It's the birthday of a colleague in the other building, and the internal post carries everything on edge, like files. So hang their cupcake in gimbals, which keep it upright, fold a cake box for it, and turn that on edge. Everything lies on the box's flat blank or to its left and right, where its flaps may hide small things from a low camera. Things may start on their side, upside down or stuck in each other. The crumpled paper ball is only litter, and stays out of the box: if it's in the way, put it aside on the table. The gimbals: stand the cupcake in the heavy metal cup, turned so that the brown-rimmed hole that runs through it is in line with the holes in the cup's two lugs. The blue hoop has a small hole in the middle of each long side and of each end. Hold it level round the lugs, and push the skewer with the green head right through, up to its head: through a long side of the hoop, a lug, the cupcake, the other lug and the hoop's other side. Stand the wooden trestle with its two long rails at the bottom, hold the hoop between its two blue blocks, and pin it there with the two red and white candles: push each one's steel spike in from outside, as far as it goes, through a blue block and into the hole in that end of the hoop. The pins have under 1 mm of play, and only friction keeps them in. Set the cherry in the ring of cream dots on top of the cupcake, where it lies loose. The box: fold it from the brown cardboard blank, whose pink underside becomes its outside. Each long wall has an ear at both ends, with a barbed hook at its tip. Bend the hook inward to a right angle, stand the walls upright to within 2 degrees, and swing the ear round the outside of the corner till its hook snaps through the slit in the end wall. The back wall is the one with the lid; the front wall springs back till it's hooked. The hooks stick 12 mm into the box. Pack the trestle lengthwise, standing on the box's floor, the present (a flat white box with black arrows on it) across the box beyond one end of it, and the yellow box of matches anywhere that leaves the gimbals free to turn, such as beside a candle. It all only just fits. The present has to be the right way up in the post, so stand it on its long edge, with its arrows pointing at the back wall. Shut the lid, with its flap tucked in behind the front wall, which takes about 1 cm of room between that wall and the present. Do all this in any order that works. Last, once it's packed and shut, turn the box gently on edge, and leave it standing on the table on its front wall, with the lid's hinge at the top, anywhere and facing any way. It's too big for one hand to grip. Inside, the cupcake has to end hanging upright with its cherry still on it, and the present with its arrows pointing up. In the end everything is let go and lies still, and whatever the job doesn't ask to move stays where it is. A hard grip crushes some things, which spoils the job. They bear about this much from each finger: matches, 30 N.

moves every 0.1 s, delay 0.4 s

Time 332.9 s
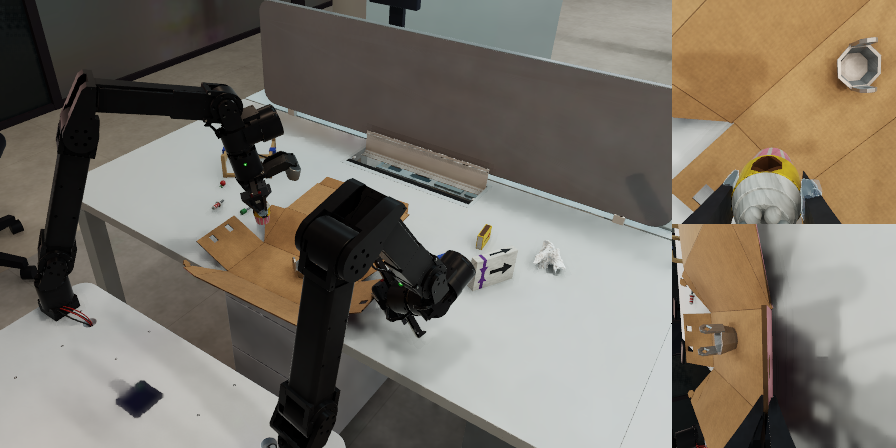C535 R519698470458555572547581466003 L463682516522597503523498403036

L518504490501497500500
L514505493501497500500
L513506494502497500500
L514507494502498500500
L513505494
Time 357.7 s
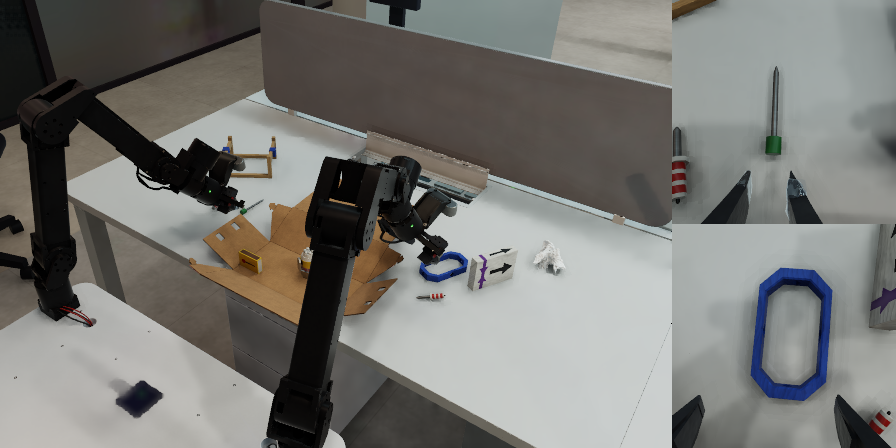C535 R547698501543585529552503415075 L442702554542571556580499440022

R504501497499503499500
R503500498
R503500498
R503500498
R503500498
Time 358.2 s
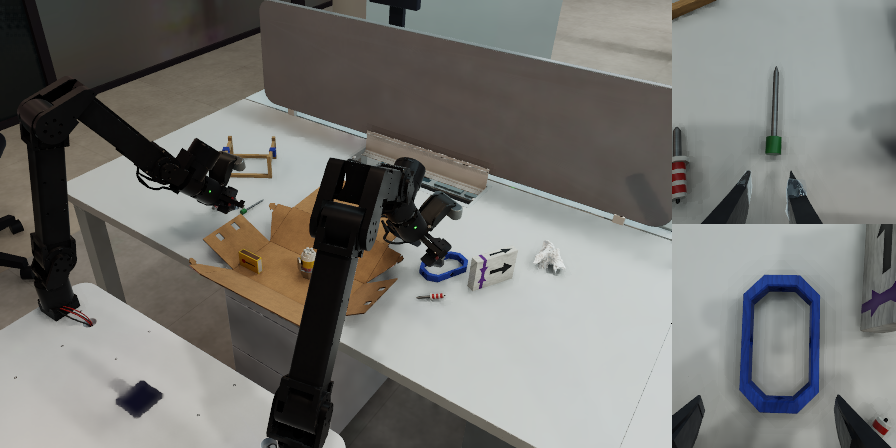C535 R550699501545586526547502412075 L442702554542571556580499440022

R502500499
R502500499
hold
hold
hold
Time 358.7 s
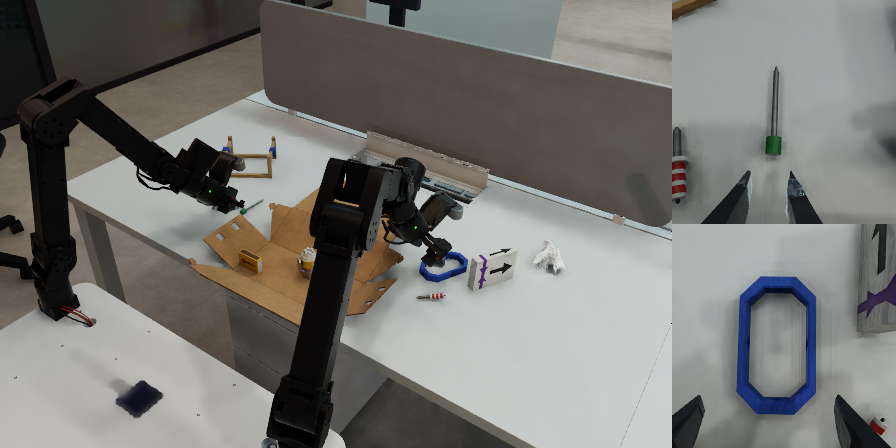C535 R550699500546585525546501411075 L442702554542571556580499440022

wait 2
R505508502 L503506505
R508514504501501500500 L506510508
R510516505 L507510510
R508512505 L507506510
R506509505 L506504509
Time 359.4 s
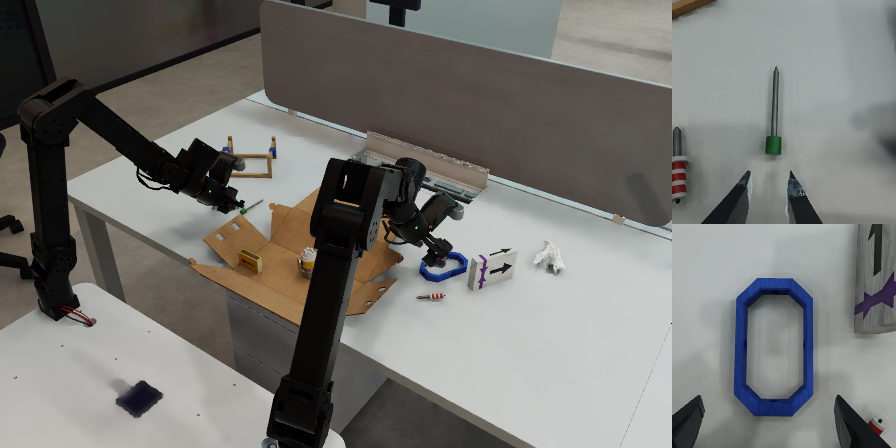C535 R551699500546585525546501411075 L442702554542571556580499440022

R504505505 L505502506
R504505505 L504501505
R503505505 L504502505
R503506505 L504503505
R503506505 L504503505
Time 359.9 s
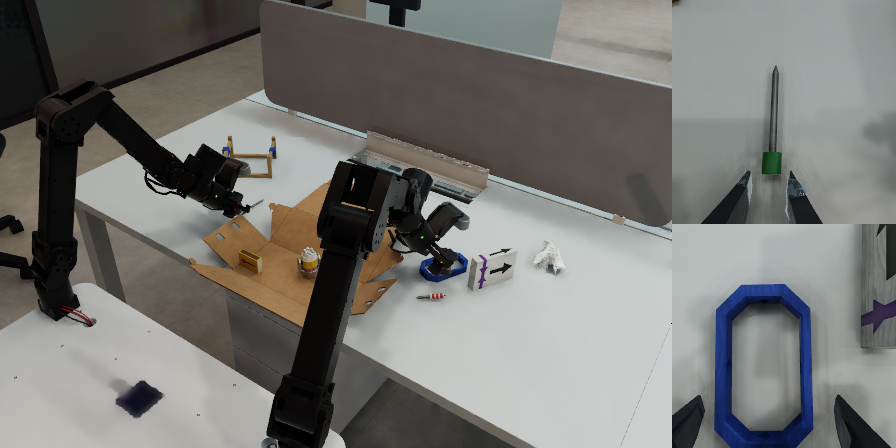C535 R554706501547585523544501410075 L444708557542572555581499441022

R502505505 L504503504
R501503504 L503502502
R499501503 L502500501
R499499503
R499499503
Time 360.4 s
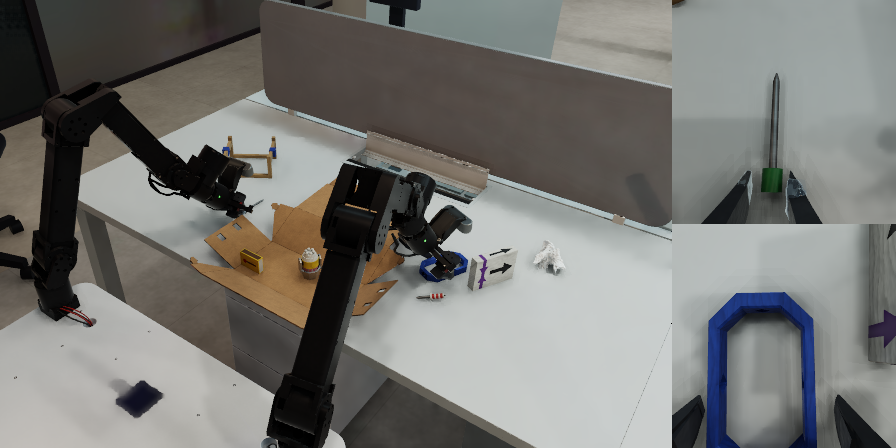C535 R556709502547585523544501410075 L445709559542572556581499441022

R499500503501499500474 L501499500501501500479
R499500502501499500474 L501500500501501500479
R499500502501499500485 L501499501501500500490
R499500501500499501491 L500500500500500500490
R499500501500500501491 L500500500500500500490
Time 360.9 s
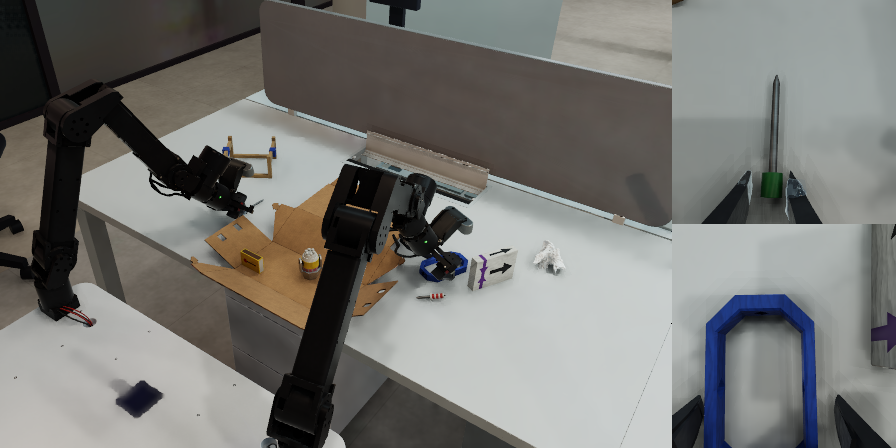C535 R557709502547585524544501410070 L445710560542571556581499441016

R499500500500500501491
hold
hold
hold
hold
